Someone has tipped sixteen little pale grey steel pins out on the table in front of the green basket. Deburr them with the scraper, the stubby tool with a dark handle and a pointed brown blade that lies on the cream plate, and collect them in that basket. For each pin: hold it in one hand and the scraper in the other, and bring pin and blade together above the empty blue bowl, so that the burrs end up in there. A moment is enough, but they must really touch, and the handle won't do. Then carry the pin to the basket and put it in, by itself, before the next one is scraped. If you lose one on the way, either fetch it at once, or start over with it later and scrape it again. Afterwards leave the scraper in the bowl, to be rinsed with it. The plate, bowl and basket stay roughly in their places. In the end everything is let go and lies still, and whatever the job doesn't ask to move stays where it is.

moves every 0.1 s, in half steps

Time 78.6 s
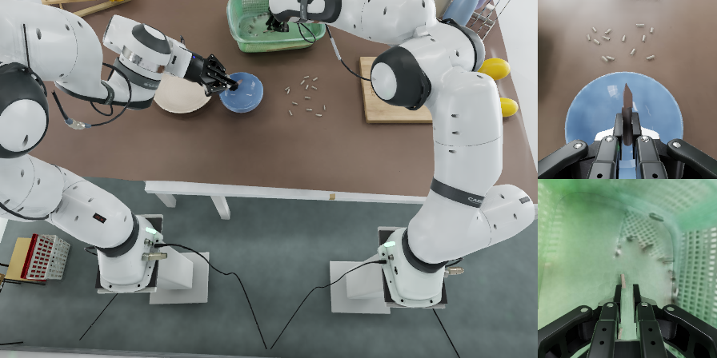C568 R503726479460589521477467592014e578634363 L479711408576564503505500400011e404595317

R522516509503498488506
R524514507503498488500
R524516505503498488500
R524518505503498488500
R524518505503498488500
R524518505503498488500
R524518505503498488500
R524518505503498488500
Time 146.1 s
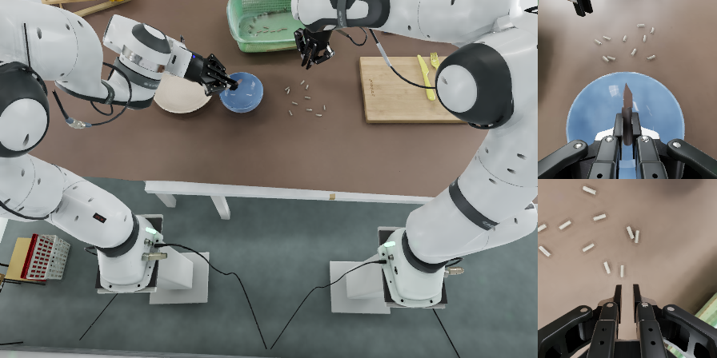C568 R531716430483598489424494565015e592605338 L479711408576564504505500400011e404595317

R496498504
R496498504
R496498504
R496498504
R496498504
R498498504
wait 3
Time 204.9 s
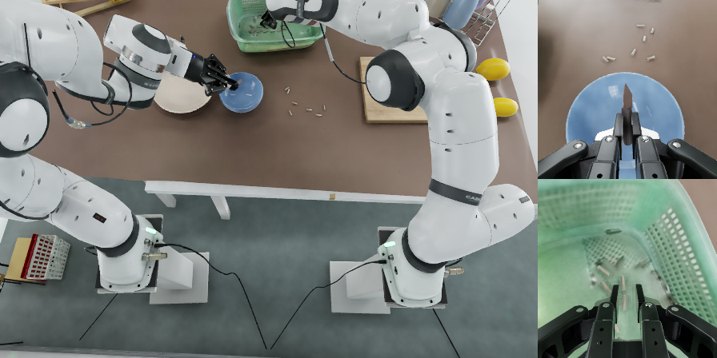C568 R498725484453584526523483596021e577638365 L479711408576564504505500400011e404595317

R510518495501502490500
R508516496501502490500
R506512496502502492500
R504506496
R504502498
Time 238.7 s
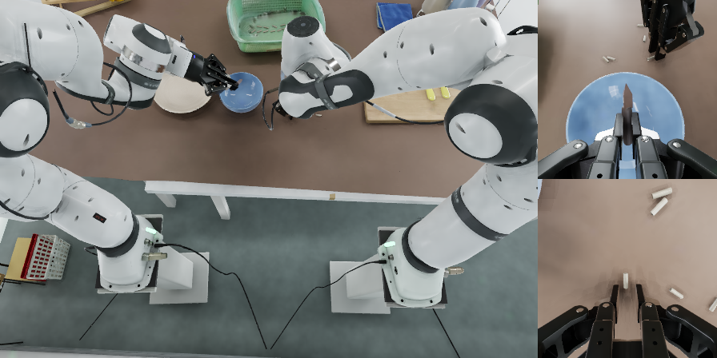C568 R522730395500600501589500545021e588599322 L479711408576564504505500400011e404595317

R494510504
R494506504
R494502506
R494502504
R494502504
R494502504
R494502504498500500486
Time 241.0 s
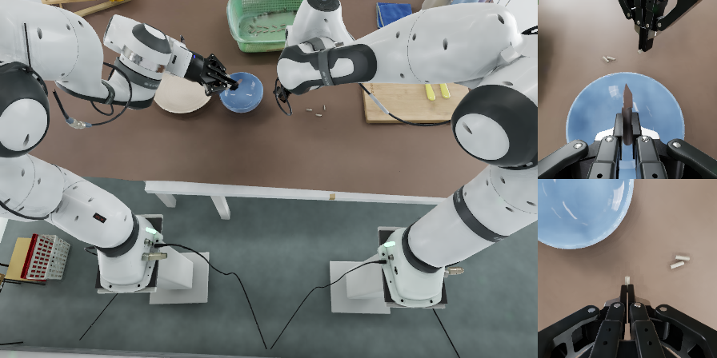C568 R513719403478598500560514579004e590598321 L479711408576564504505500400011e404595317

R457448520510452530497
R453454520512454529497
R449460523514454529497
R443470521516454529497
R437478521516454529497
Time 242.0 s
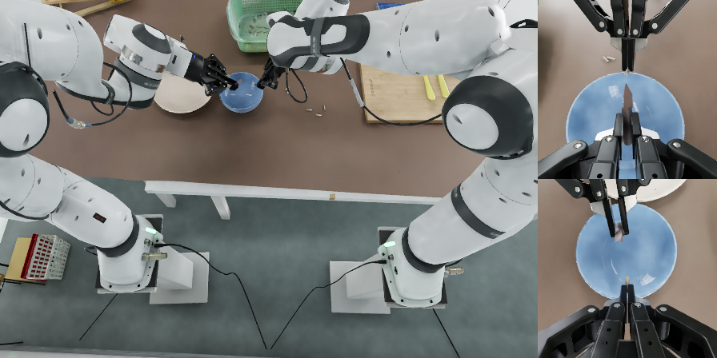C568 R496712408451587498508507599004e588600326 L479711408576564504505500400011e404595317

R454484502513474523497
R466486502511480517497
R470484502507486514497
R472482503505490512497
R472478501503492512497
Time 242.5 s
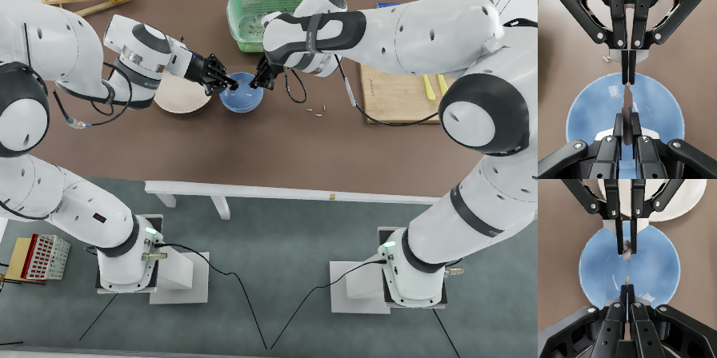C568 R491711408447585498498501600004e587600327 L479711408576564504505500400011e404595317

R476480501503494512497
R476478501503496510497
R474476501501496510497
R478478501500496508497
R482482501500498508497
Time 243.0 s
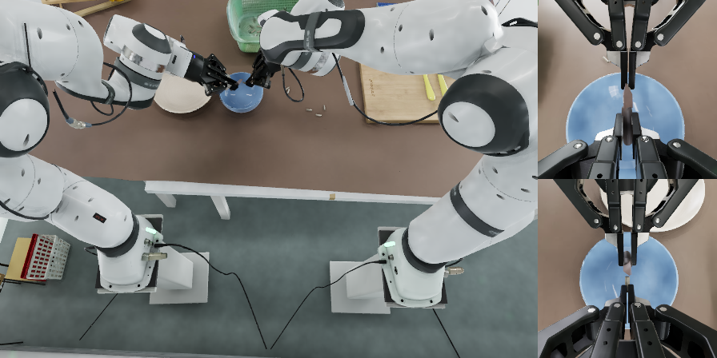C568 R488709408445584498496500600004e587601327 L479711408576564504505500400011e404595317

R486486501498498508497
R488488501498498506497
R488488501498498506497
R488488501498498506497
R490488501498498506497
R490488499498498506497
R492490498498498506497
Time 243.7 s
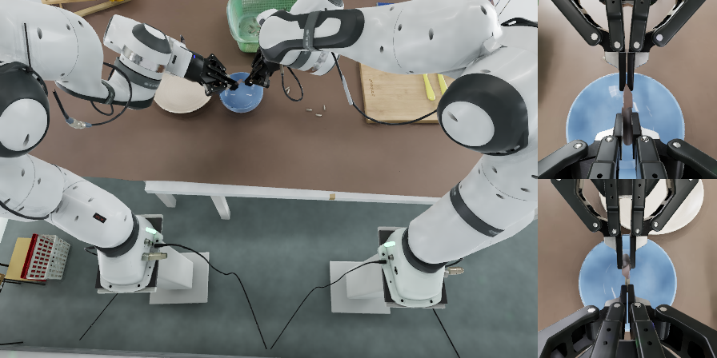C568 R488709409445583498496499600004e587601327 L479711408576564504505500400011e404595317

R492490498498498506497
R492490498498498506497
R494490498498498506497
R494490498498498506497
R494490498498498506497
R494490498498498506497
R494490498498498506497
R494490498
R494490498
R494490498
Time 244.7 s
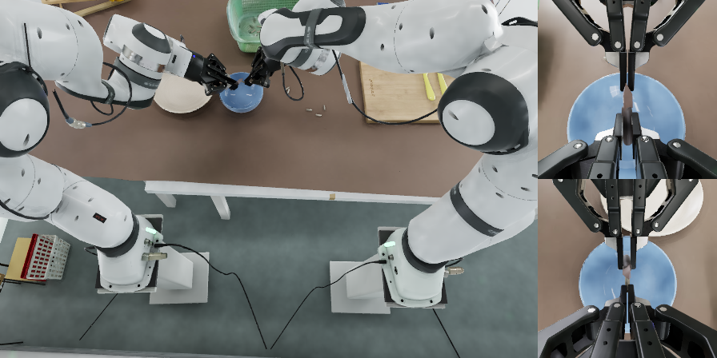C568 R488709409443582498496500600004e587601328 L479711408576564504505500400011e404595317

R494492498
R494492498
R494492498
R494492498
R494492498
R494492498
R513494511502502500497
R531496522506504498497
R543496552508506496497
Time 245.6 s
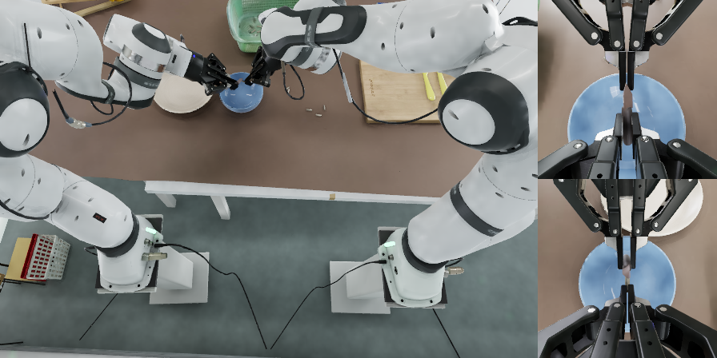C568 R488708410443582498496500600004e587601328 L479711408577564504505500400011e404595317

R552494577510508493497 L500502496
R548498570510508493497
R544506574508506492497
R536512578507504490497
R533514590505504488497
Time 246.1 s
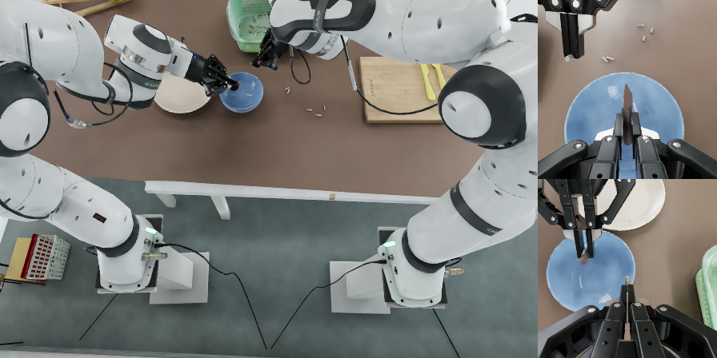C568 R493704423443582505500494600004e588602330 L480711408576564503505499400011e404595317

R528518573503504490497 L496498500
R528520577501504490497 L496498500
R528518583501506488497
R531514593503506488497 L496498500
R526516573501506490497 L496498502
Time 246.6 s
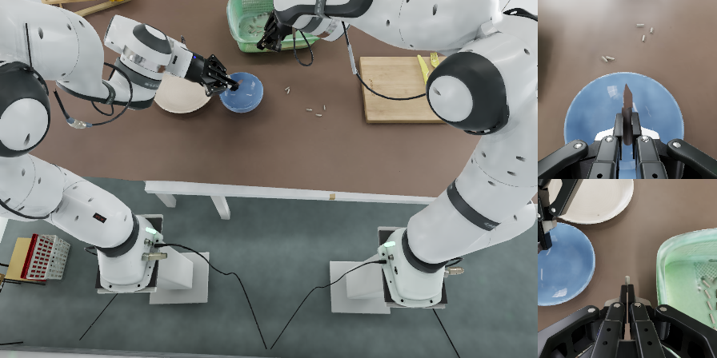C568 R496702438444583509502491600004e587606338 L480711408576564503505499400011e404595317

R526516575501506490497 L498498502
R528516579501506488497 L498498502
R531514591503508488497 L498498502
R528516573501506488497 L498498502
R526518577501506490497 L498498502
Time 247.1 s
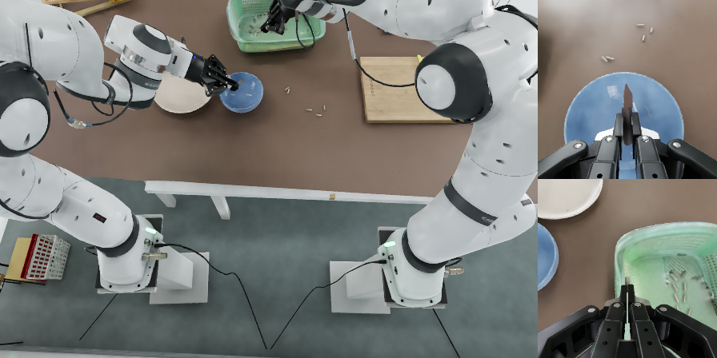C568 R499701452446583512504488599004e586610344 L480711408576564503505499400011e404595318

R526518583503506488497 L498498502
R527518593503508488497 L498498502
R524520575501508488497
R514536575501508488497
R506552578503508488497
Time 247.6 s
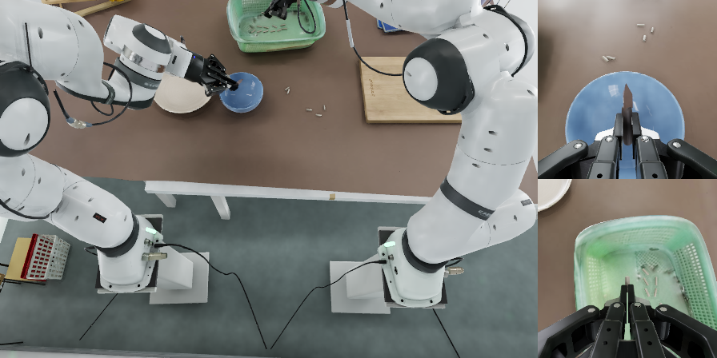C568 R501700464447584515506486599004e585616351 L479711408576564503505499400011e404595318

R498562586505508488497
R486582577505508488497
R475596565505508488497
R469602554505508488497
R472584541507508488497
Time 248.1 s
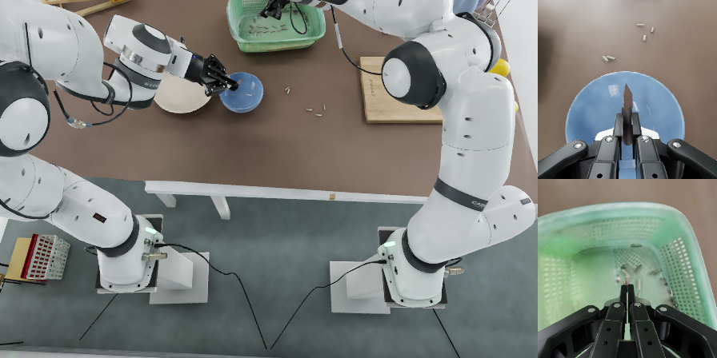C568 R498710475449584518509485598004e581628360 L479711408576564503505499400011e404595318

R476572535509508488497
R481562529509508488497
R487554525509508488497
R491550522507508488497
R493546520507508488497
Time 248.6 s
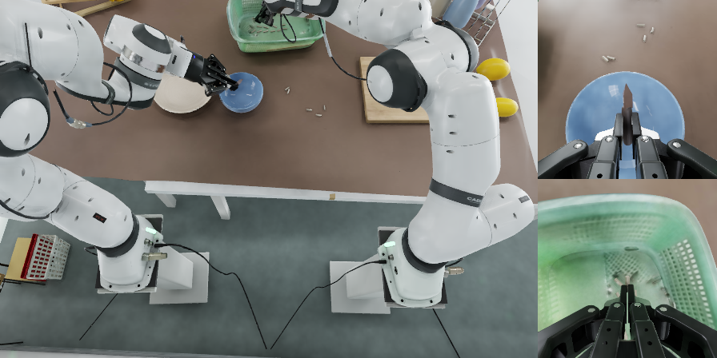C568 R493720480451584521511482598004e576636363 L479711408576564503505499400011e404595317

R499538516507506490497
R499534516507506490497
R501534514507506490497
R501534514509506488497
R499536512509508488497
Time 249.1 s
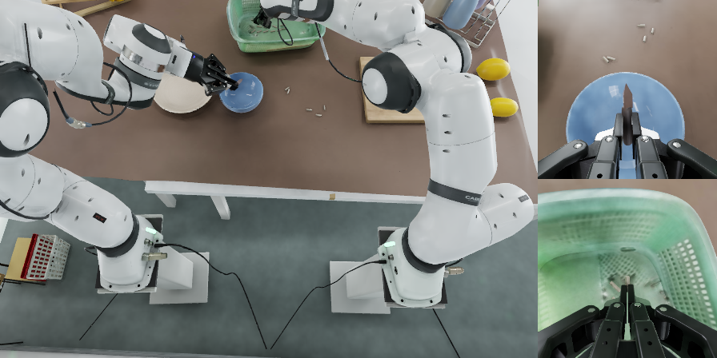C568 R492723481451584523512480597004e575639364 L479711408577564504505500400011e404595317

R497538512509508488497
R499534510507506488517
R502528508507504490517
R504522508505504490517
R508520508505504490506
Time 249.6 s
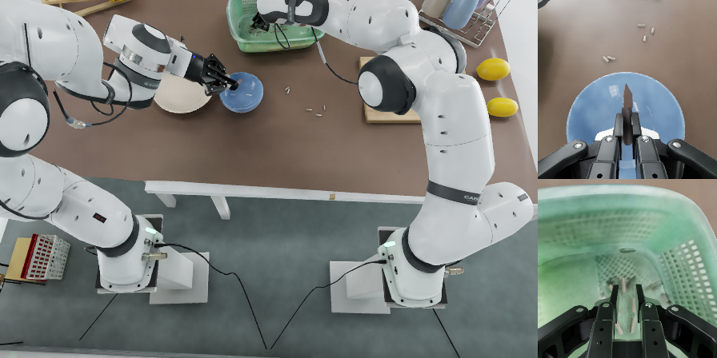C568 R491725482452584525513479597021e573640364 L479711408576564504505500400011e404595317

R508518508505504490500
R506520506505504490500
R506520506505504490500
R506520506505504490500
R506520506505504490500
R506520506505504490500
R504518502504504492500
R502514500502502494500
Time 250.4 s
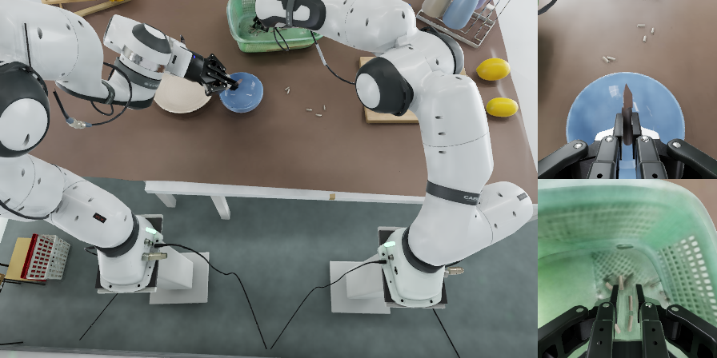C568 R491727482456586527514477596021e573641364 L479711408576564504505500400011e404595317

R502508500
R504502502
R506498504
R504498502
R504500502
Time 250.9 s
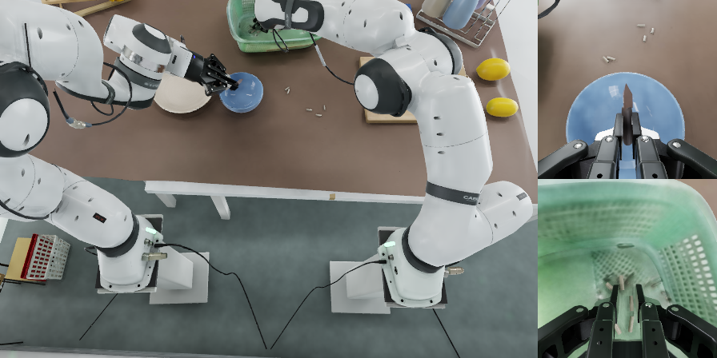C568 R491727482457586527514476596021e572641364 L479711408576564504505500400011e404595317

hold
hold
R519468489494500500500
R535436478488500499500
R556398463482498499500
R571370448478498497500
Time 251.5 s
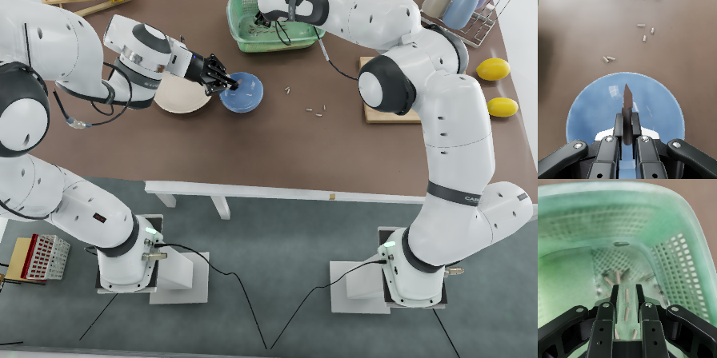C568 R494720482457587525515480597021e574637363 L479711408576564504505500400011e404595317

R584366422476498497500
R589380397476498497500
R582422378478498497500
R569458368478498499500
R559484363478498501500
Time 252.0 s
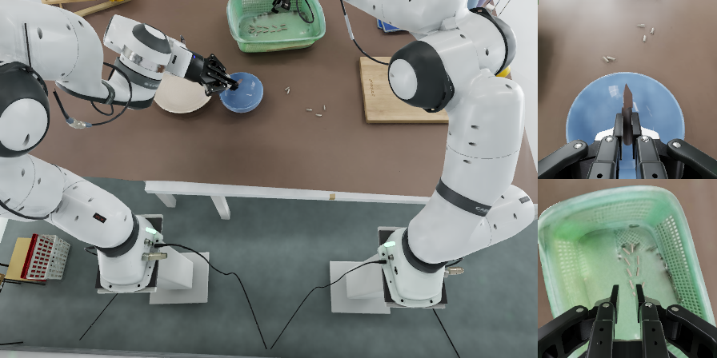C568 R508701471460590516515489598021e582621354 L479711408576564504505500400011e404595317

R540498388482498503500
R538500390484498503500
R540498388484496503500
R546494379484496503500
R539492398486496505500
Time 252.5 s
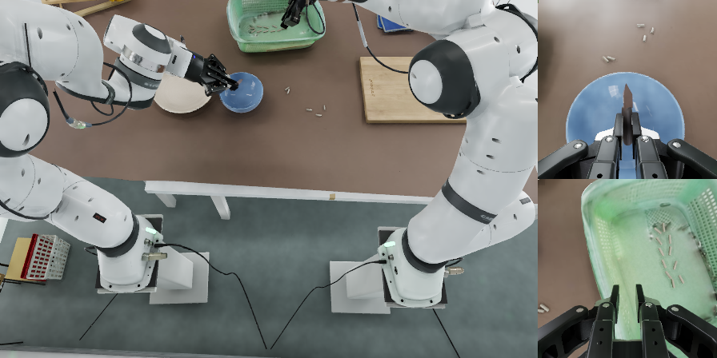C568 R514702459461592510516496599021e586612347 L479711408576564504505500400011e404595317

R543488394486494505500
R544488388486494505500
R548490379484494505500
R539490396488494505500
R541490394488494505500
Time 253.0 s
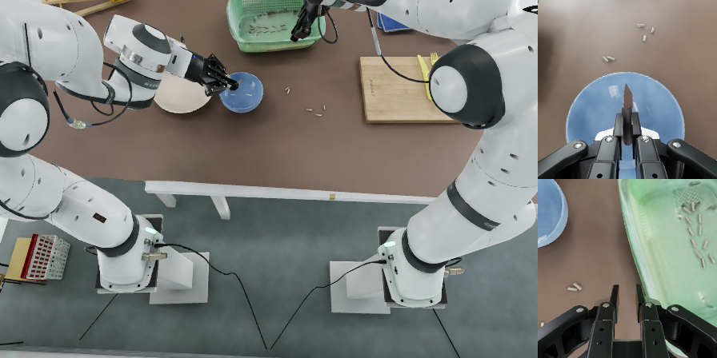C568 R522702444462592503516503599021e591605337 L479711408576564504505500400011e404595317

R542490388488496505500
R546492379486496505500
R539492398488494505500
R541490394488494505500
R543490392488496505500
